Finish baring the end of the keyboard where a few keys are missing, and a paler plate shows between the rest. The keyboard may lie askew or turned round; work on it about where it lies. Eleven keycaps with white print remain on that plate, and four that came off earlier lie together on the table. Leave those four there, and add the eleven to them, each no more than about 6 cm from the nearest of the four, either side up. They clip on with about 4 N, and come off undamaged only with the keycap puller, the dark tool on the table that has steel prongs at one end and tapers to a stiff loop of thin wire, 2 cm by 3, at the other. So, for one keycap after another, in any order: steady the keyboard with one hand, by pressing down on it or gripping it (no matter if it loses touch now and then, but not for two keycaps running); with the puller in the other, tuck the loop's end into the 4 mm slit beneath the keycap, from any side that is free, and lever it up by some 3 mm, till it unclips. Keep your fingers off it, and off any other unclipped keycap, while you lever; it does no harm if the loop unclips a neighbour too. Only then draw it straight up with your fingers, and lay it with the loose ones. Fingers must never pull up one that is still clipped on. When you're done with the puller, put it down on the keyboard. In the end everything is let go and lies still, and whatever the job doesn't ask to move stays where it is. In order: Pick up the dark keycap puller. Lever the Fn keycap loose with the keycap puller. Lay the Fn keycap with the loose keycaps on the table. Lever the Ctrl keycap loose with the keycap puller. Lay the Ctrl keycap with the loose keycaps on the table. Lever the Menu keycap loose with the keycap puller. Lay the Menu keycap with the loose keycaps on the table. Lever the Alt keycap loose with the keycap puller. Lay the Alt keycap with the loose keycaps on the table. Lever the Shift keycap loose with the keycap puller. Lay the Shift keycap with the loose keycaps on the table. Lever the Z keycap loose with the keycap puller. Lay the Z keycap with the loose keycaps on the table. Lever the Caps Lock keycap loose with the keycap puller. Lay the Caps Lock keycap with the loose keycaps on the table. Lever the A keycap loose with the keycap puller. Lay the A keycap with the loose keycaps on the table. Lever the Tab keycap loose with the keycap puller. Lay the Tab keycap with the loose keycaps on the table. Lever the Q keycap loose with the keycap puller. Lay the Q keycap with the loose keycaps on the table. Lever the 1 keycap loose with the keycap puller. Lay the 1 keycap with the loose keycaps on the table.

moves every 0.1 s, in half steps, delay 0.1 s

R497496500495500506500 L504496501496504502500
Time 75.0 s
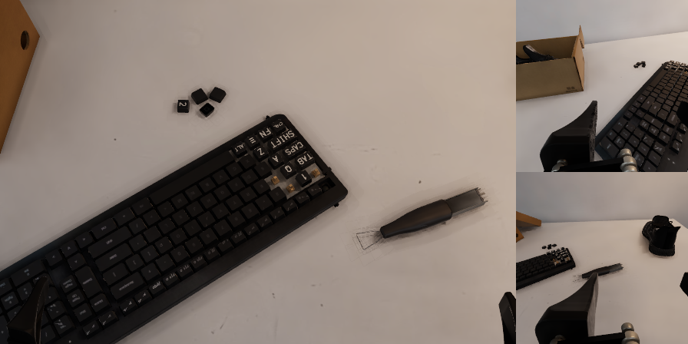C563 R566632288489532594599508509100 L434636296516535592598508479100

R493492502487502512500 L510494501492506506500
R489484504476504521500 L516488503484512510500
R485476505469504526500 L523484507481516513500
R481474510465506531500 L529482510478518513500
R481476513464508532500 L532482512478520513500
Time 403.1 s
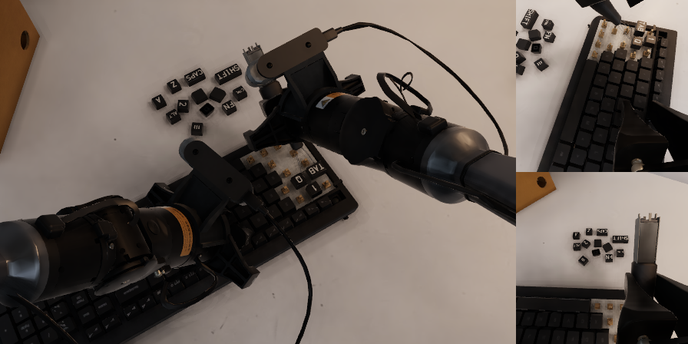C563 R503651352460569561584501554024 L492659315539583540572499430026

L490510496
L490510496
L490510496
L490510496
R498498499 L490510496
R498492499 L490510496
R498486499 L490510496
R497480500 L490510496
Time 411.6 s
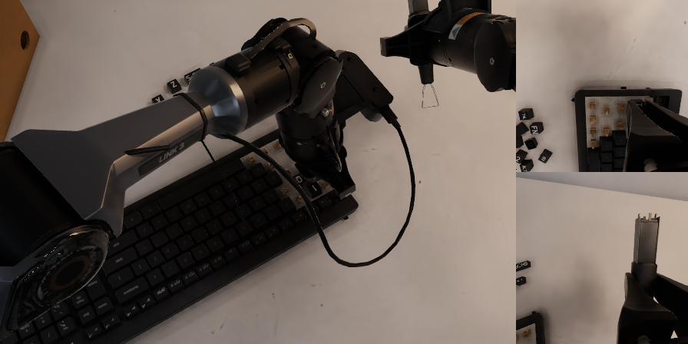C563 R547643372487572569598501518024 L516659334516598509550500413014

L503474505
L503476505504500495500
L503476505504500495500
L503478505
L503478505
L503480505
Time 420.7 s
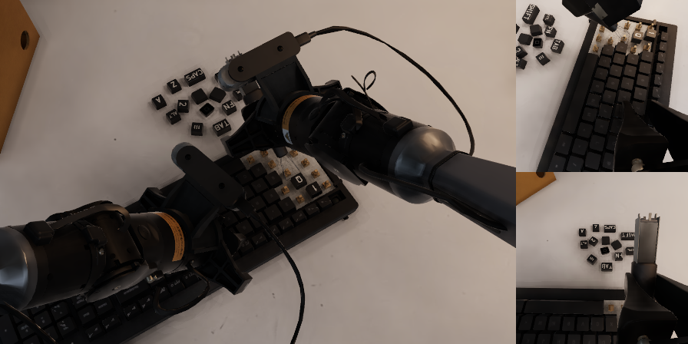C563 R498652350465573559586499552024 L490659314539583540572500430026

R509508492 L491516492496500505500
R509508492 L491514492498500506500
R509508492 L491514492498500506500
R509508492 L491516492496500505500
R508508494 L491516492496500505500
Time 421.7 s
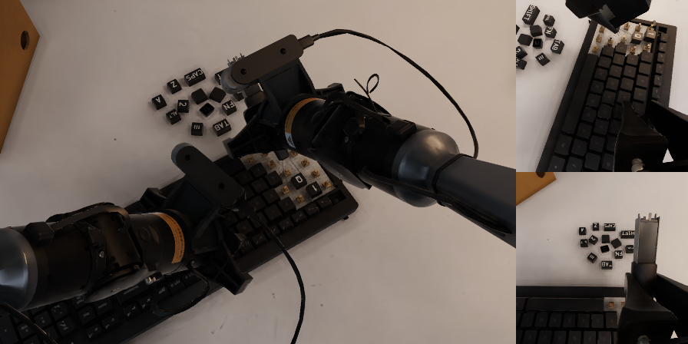C563 R498652349465573559586500551024 L490659314539583540572499430026

R504506498 L491514492495500506500
R503504500 L491514492495500506500
R501504498 L491514492496500507500
R501504498 L492514493498500506500
L492512493496500505500
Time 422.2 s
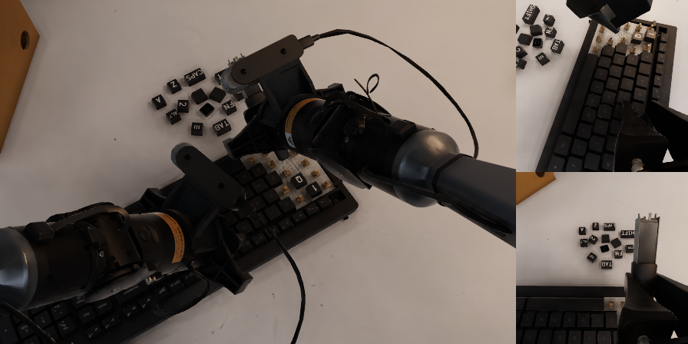C563 R498652349465573559586500551024 L490659314539583540572499431026

L492512493498500506500
L491514492496502507500
L491514492496500507500
R504502501495500506490 L491514492498500506500
R507502504491500513490 L492512493496500505500
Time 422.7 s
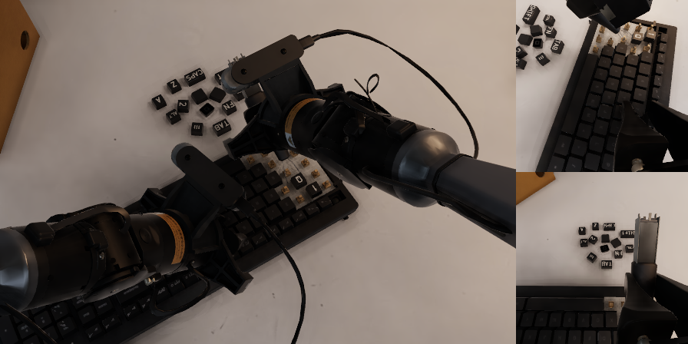C563 R498652349465573558586500551024 L490659314539583540572499431026

R509504502486500519490 L492512493496500505500
R510502504486502522490 L491514492496502507500
R512502505482502527490 L491514492496502507500
R513502506478500534490 L491514492496500507500
R515504508473498540490 L491514492498500506500
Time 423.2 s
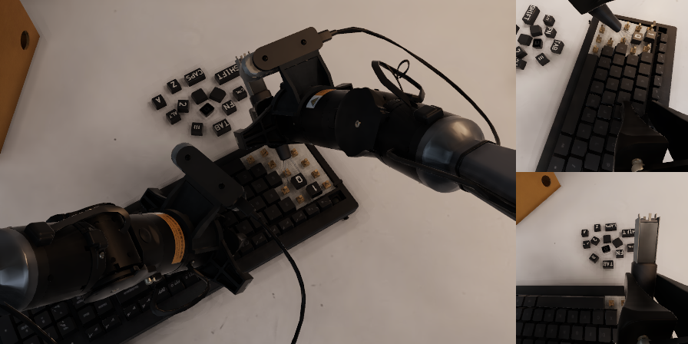C563 R500652350457573553585513551024 L490659314540583540572499430026

R509504505482498529490 L492512493498500506500
R503502503491498516490 L491512495496500505500
R496502499507500492490 L490514494496500507500
R491502498517502475490 L490514494496500507500
R487502497525502463490 L490514494496500507500
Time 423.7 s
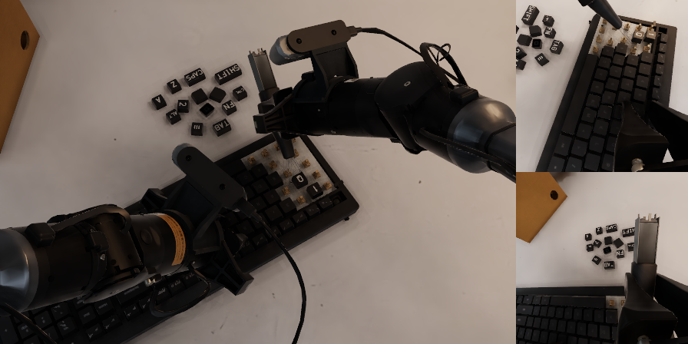C563 R501652351446571546582530549024 L490659314540583540572499430026

R484500497526502462490 L491512495496500505500
R489500501521500473490 L491512495496500505500
R490500502516500479490 L490514494498500506500
R490500502514500481490 L490514494496500507500
R490500505510500485490 L490514494496500507500
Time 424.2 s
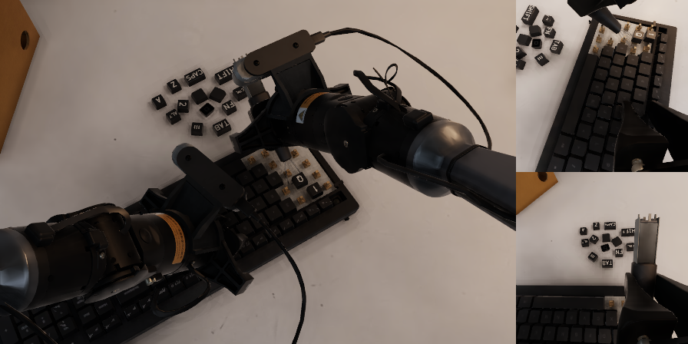C563 R499652349462574555586506551024 L490659314540583540572499430026

R491498511508500491490 L490514494496500507500
R491496513 L490514494498500506500
R490494515 L490512494498500506500
R489494512 L490514494496500505500
R489494512 L490514494496500507500
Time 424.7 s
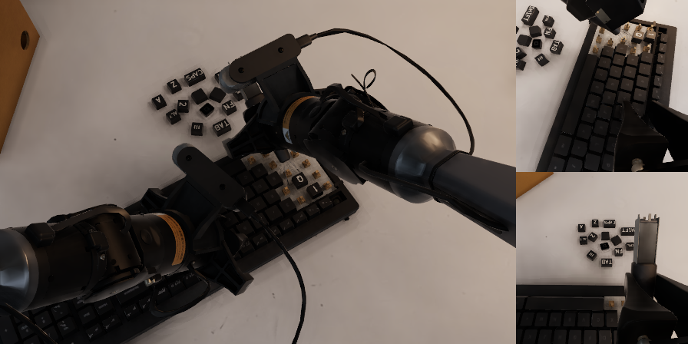C563 R499653349467575557586499551024 L490659314540583540572499430026

R489494512 L490514494496500507500
R489492512 L490514494496500507500
R489494512 L490514494495500506500
R489494512505498504490 L490512494496500505500
R489494509 L490512494498500506500
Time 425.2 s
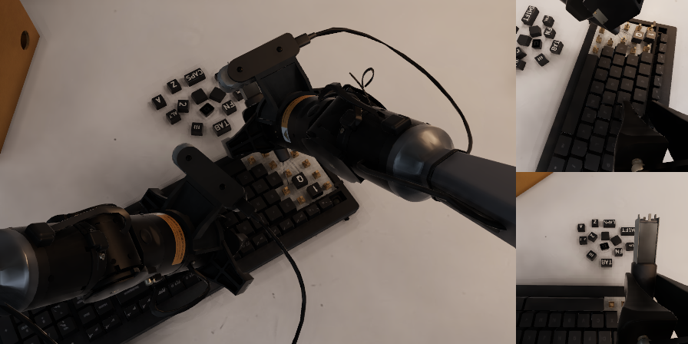C563 R498653349467576557586499551024 L490659314540583540572499430026

R492494506 L490512494498500506500
R493494505 L490514494496500507500
R493494505 L491512495498500506500
R496496505 L491512495496500505500
R497496503 L491512495496500505500
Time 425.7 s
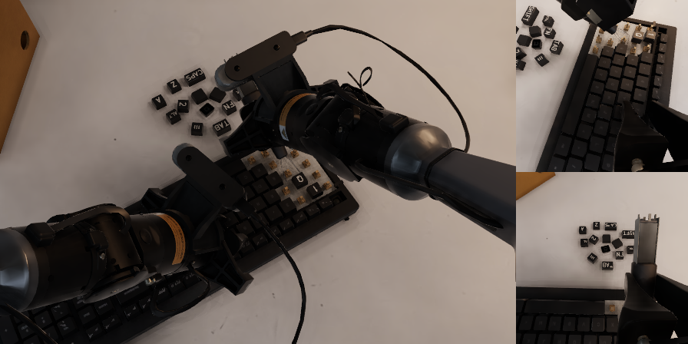C563 R497653350466575557585499552024 L490659314540583540572499430026

L491512495498500506500
L491512495498500506500
L491512495498500506500
L491512495496500505500
L490512494496500505500
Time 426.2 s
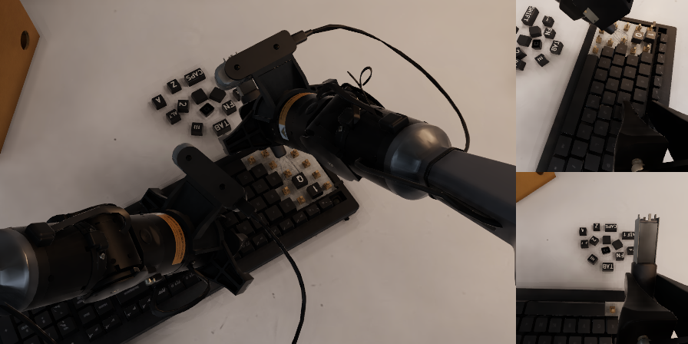C563 R497653350466574558585499552024 L490659314540583540572499430026

L491512495498500506500
L490512494498500506500
L491512495496500505500
L491512495496500505500
L490512494498500506500
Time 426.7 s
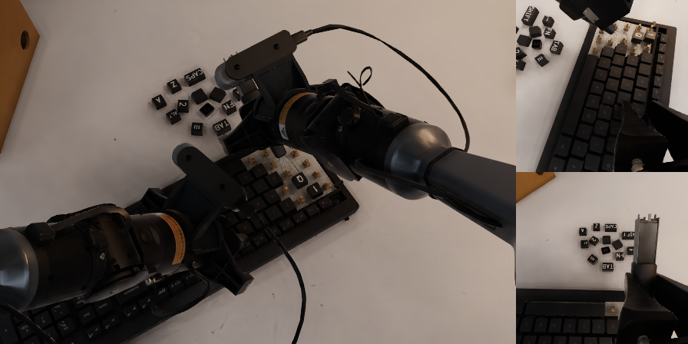C563 R497653350466574558585499552024 L490659314540582540572499430026

L490512494498500506500
L491512495498500506500
L490512494496500505500
L490512494496500505500
L490512494498500506500
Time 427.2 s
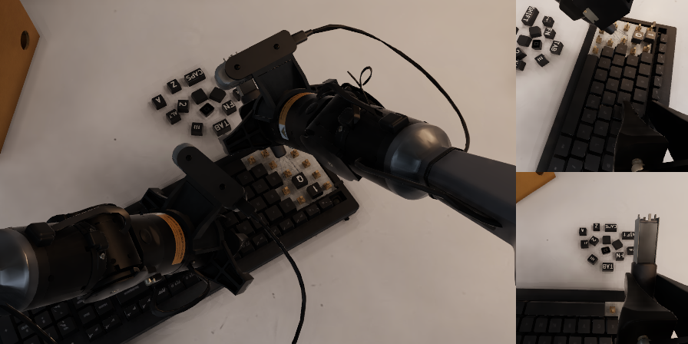C563 R497653350466574558585499552024 L490659314540582540571499430026

L490512494498500506500
L490512494496500505500
L490512494496500505500
L490512494496500507500
L490512494498500506500
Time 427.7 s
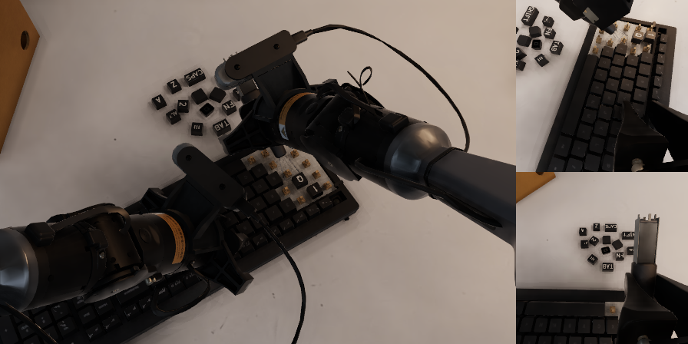C563 R497653350466574558585499552024 L490659314540582540571499430026

L490512494498500506500
L490512494496500505500
L490512494496500505500
L490512494496500507500
L490512494496500507500
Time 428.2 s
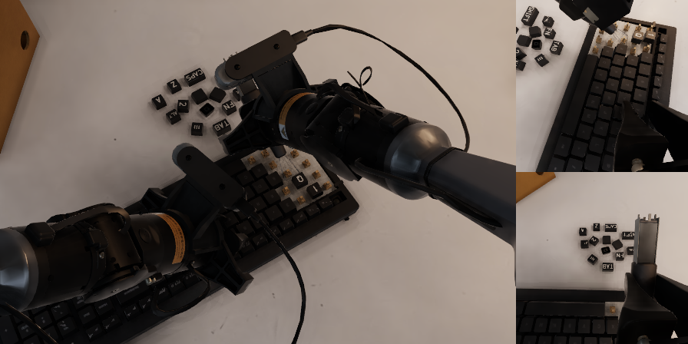C563 R497653350466574558585499552024 L490659314540582540571499430026

L490512494498500506500
L490512494498500506500
R503498497 L490512494496500507500
R504496495 L490512494495500506500
R504494495 L490512494496500505500
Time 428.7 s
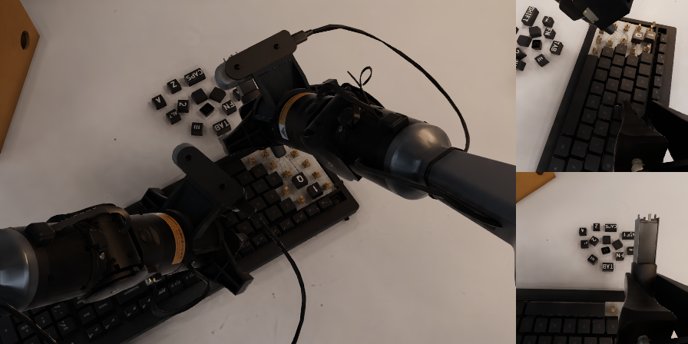C563 R497653350466574558585499552024 L490659314540582540571499430026

R504488495 L490512494498500506500
R504482495502500501490 L490512494496500507500
R504476495 L490512494496500507500
R503466497504500501490 L490512494498500506500
R504458498 L490512494498500506500
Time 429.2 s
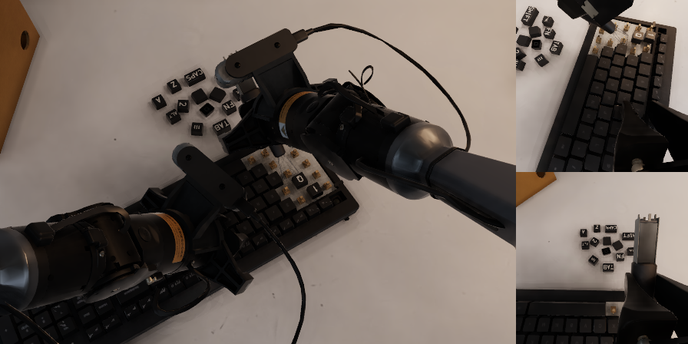C563 R497651350465574558586500551024 L490659314540582540571499430026

R512454508506502500490 L494504498498500506500
R518452519507504501490 L497496500498500506500
R542460534506510502490 L500488503496500507500
R564466546504516501490 L503478505496500505500
R563474540503514500490 L503474505
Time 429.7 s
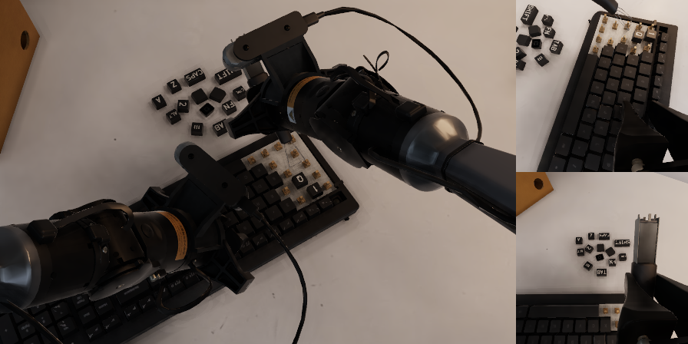C563 R501647353467573560588500548024 L490659314538584539571500430026

R568476538503516500490 L518468519495506506500
R572476539504516501490 L529462531492512512500
R566476534504514501490 L535458536494514510500
R570476535504516501490 L542458543495514509500
R574478534503516500490 L547462549494514510500
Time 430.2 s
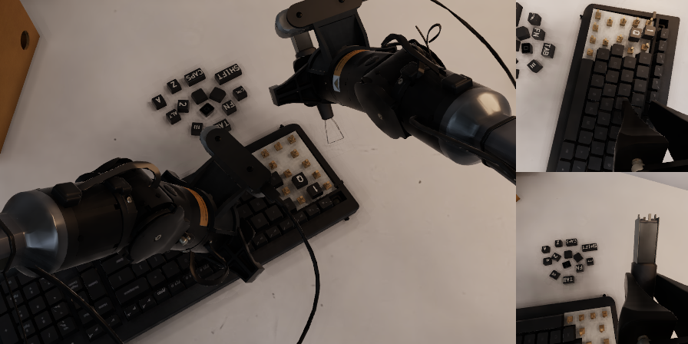C563 R513646361474573563592500539024 L492659315531590529567501426026

R567478530503514500490 L544464547493512508500
R573480529503516500490 L544466547493514508500
R570480527506514500490 L544468544493514508500
R568480525506514500490 L544468544495514506500
R546480517504510501490 L532466533499508502500
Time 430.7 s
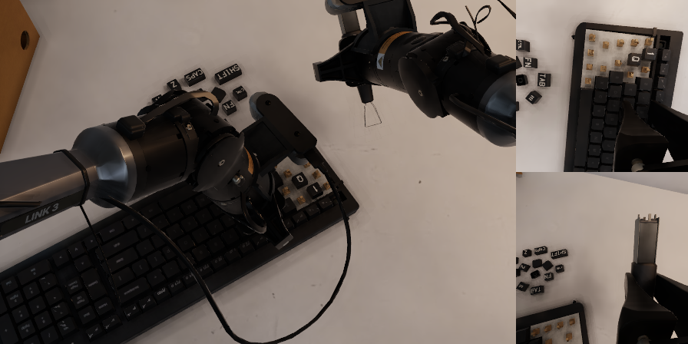C563 R528645367482573566596500527024 L500658322522596516558501419026

R538482512503508500490 L526470531500506500500
R533484511503506500490 L525470530501506498500
R533484511503506500490 L526472531501506498500
R533484511504506498490 L525470530503506497500
R527484508504506498490 L523470525503504497500
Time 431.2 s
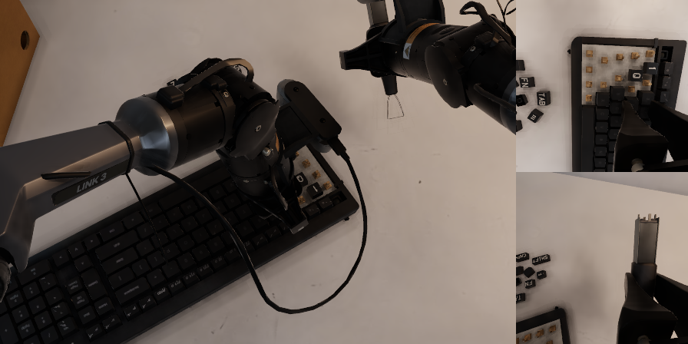C563 R536645369485573567598500521024 L503659325516598510553500415026

R523484507 L521468524504502495500
R523484507 L521468524504502495500
R523484507504502498490 L521468524504502495500
R523486507503504500490 L521468524504504495500
R516486506 L518468522505502494500
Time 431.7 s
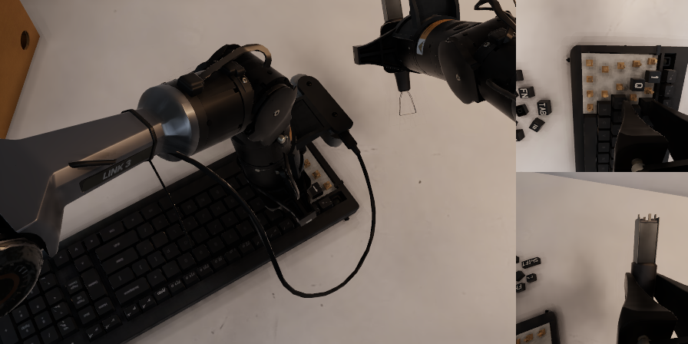C563 R540645371488573567598499518024 L505660327514599507551499414026

R510486504 L515466519507502492500
R506486502 L514466518508500491500
R504486501 L514466518508500491500
R504486501 L514466518508500491500
R504486501 L514466518508500491500
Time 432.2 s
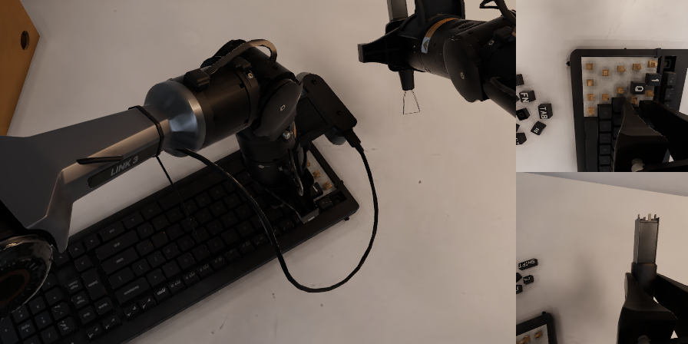C563 R541645371488573568598500517024 L506660327513599506550499413026

R504486501 L511470515507498492500
R502488501 L506476511505498494500
R500492500 L505482507
L502486504
L503492503
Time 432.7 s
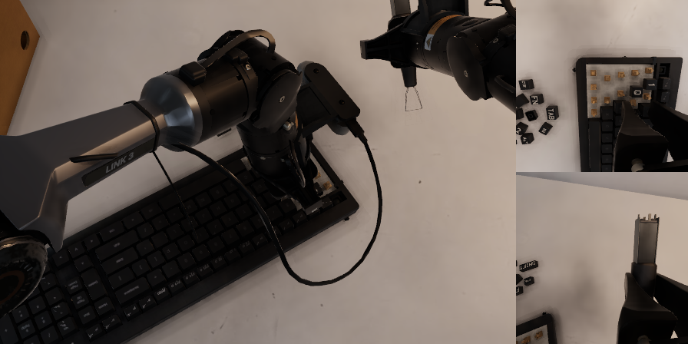C563 R541643371488572568599500517024 L507657329516598509550500413026

hold
hold
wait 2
L515508508
L528512514501500498500
L528516514
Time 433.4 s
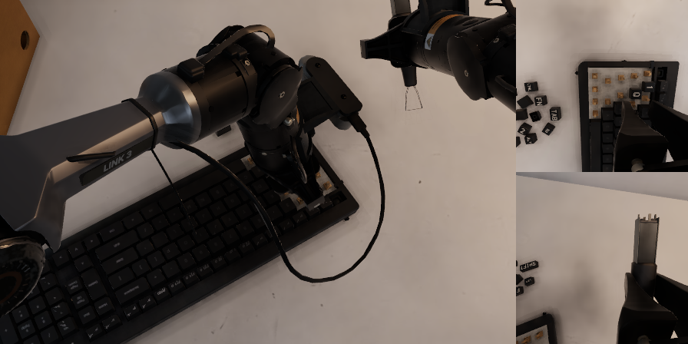C563 R541643371488572569599500517024 L508655330517598510550500413026

L517528502
L508534494496500505500
L502530491496500505500
L502526494
L502520494
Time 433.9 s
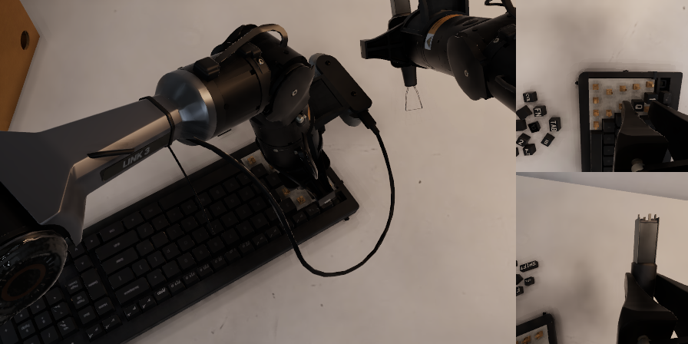C563 R541643371488572568599500517024 L510657332517598510550500413026

L502518494
L502518494
L502518494
L501516496497500503495
L498512496497502503495
L498506499499502502495
L498502499499500502495
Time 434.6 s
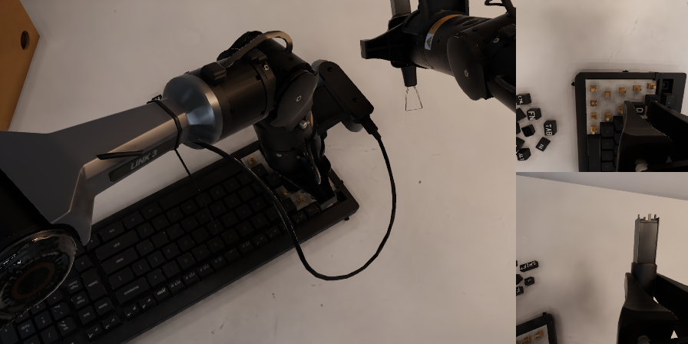C563 R541643371488572568599500517024 L511660331517598509550500413022

L498502499499500502495
L497502500499500502495
L497502500499500502495
L497502500499500502495
L497500500500500500495
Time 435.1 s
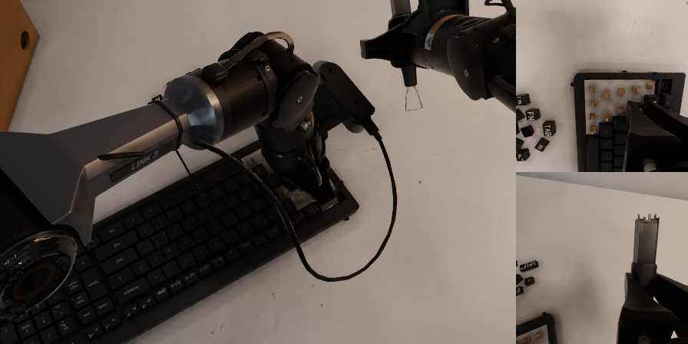C563 R541643371488572568599500517024 L511660331517598509550500413014

L497500500500500500495
L499500502500500500495
L499494502500500500508
L500488503501500498500
L502486504
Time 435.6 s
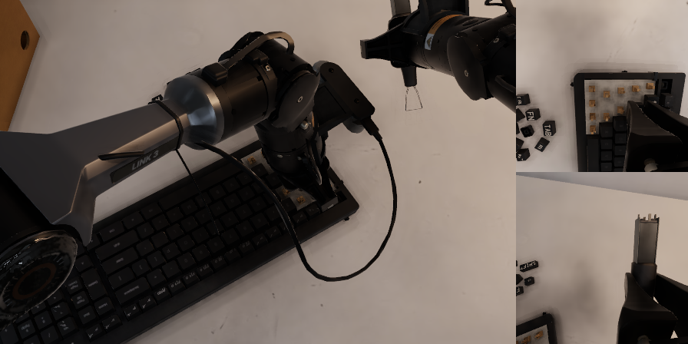C563 R541643371488572568599500517024 L511660331516598509550500413014

L505484507
L505482507503500497500
L503484505
L503484505
L503482505504500495500
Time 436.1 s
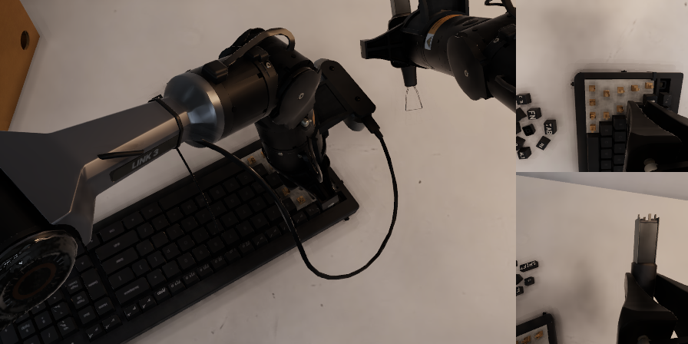C563 R541643371488572568599500517024 L511659331516598509550499413014

L503482505504500495500
L503480505504500495500
L503478505504500495500
L503476505504500495500
L503476505504500495500
L503478505504500495500
L503478505504500495500
L503476505504500495500
L503480505
L503486505
L503490503
hold
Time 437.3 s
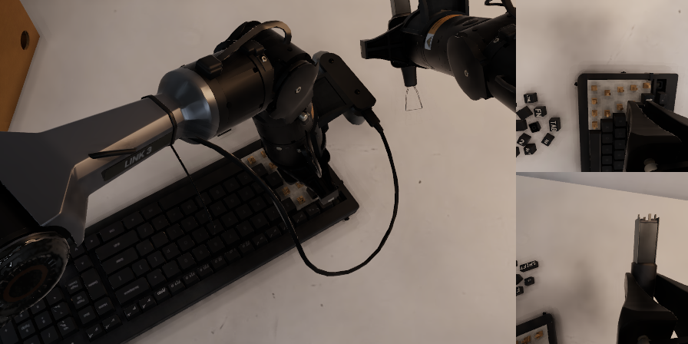C563 R541643371488572568599500517024 L511656332518598510550500413014

hold
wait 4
L494498519
L487496536503500497500
L476496561502500494500
L465502576501498496500
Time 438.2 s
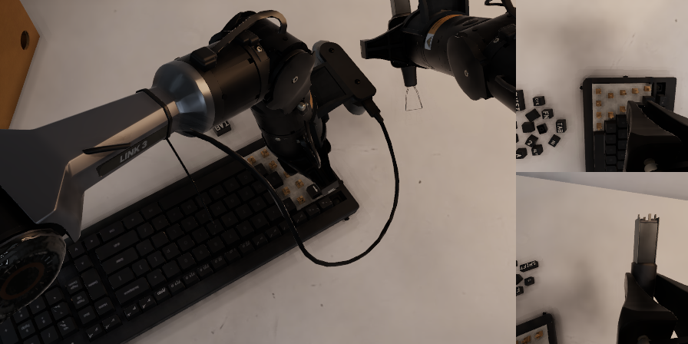C563 R541643371488572568599500517024 L511654335520597512549500413014

L468508570
L466512566500500497500
L465516567
L470516559498500499500
L469520563498500499500
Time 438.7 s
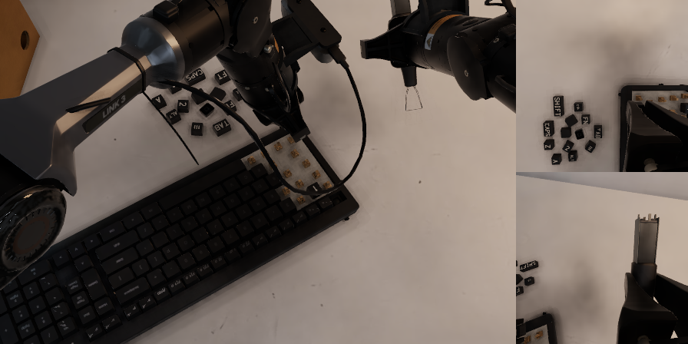C563 R541643371488572568599500517024 L505653351525596515550501413014

L465524567498500496500
L468524560
L470536559497500497500
L468544560
L472546550497500500500
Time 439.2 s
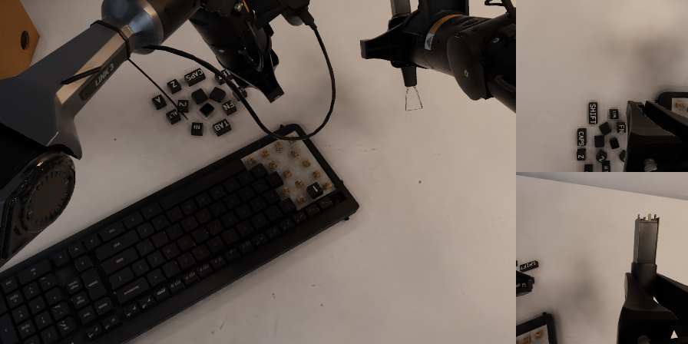C563 R541643371488572568599500517024 L499655365528594517551501414014

L482544527
L491540508
L497534500
L498530499
L498524499
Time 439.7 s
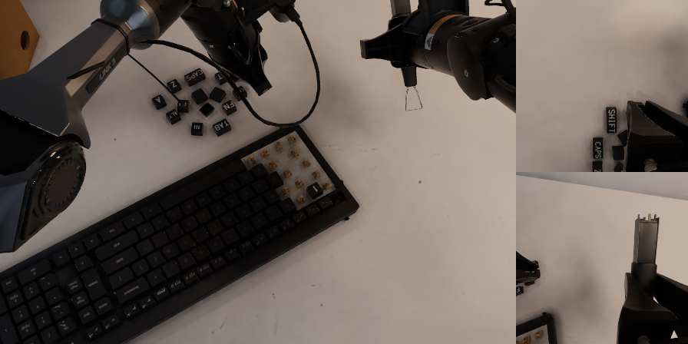C563 R541643371488572568599500517024 L497661370528594517550500414014

L497522497
L495520496496500502514
L495520496496500502507
L495520496
L497518497
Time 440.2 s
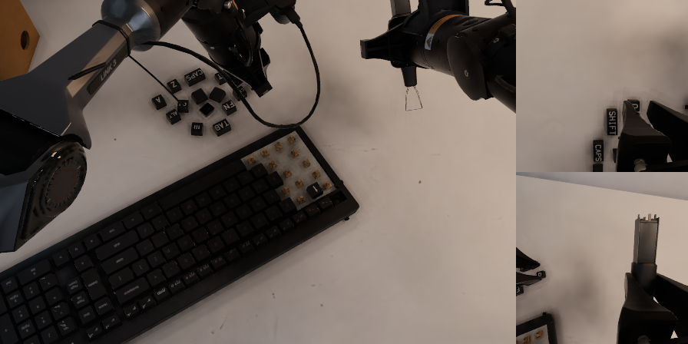C563 R541643371488572568599500517024 L497662370528594517550500413022

L496512499
L497506500
hold
L500484500
L501468498
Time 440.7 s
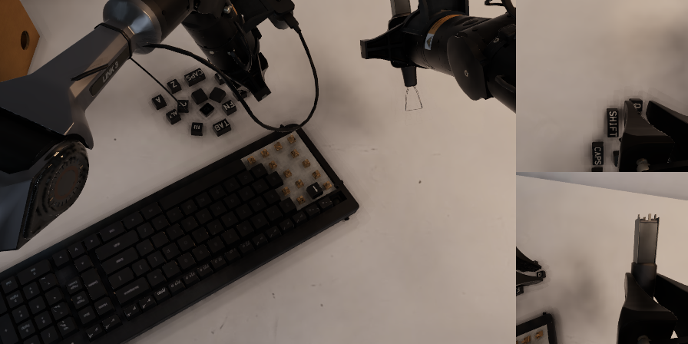C563 R541643371488572568599500517024 L496664370528595516550499414021

L506450476503496497506
L508436454504490495506
L512436450507490495500
L519444439509486492500
L517456430511486494500
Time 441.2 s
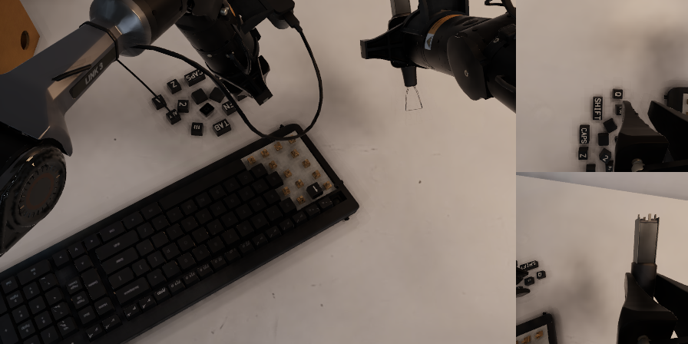C563 R541643371488572568599500517024 L497657363529594517554499416026

L512468441510486495500
R484500494500496500490 L507474437511488494500
R471500488501492498490 L501478432511486494500
R468500485501490498490 L499480435511488494500
R452502476500486500490 L497482431511488494500
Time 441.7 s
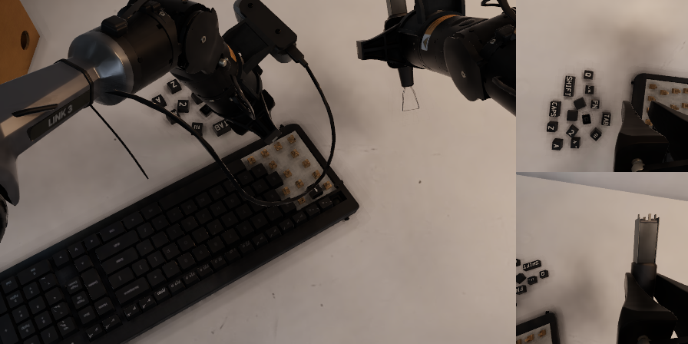C563 R539643371487572568598500519024 L498654348530593523561500421026

R441504470500484500490 L494486428512488492500
R436504467500482500490 L493490427512490492500
R433504465502482501490 L491492425511490491500
R432504462502480501490 L490496424512492489500
R435504462502482501490 L490496427512492489500
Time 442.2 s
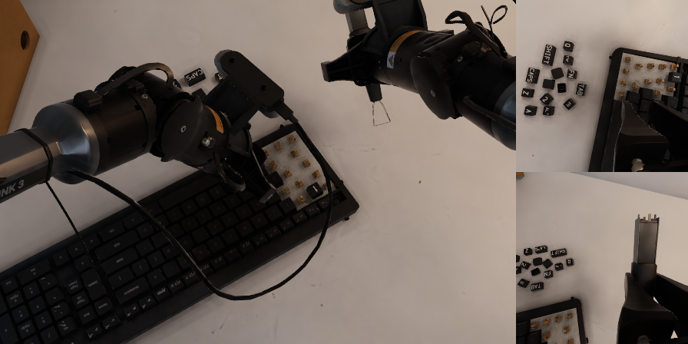C563 R527643364480572566595499530024 L495654332531590530567501426026

R435506459502480501490 L491500425511494488500
R435506456502480501490 L492502424509494487500
R438508459500482500490 L494502428508496485500
R444508461500484500490 L500496455506498490500
R452508463502486501490 L506490481505500494500
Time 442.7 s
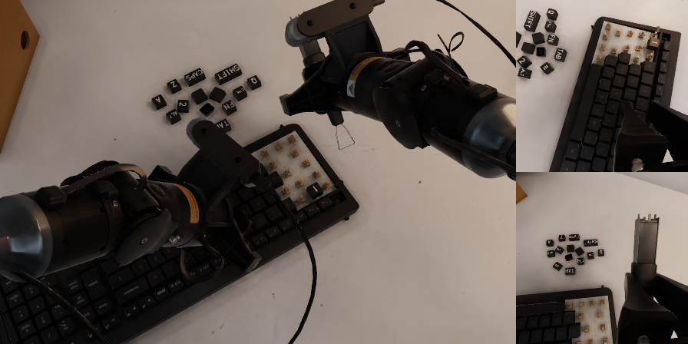C563 R514644356471572563590499543024 L491657316535587535571500430026

R461508468502488501490 L508486497504500495500
R469506475502490501490 L507486501504502495500
R475504480500492500490 L507488501
R480504483500492500490 L507488501
R488504489 L504492501
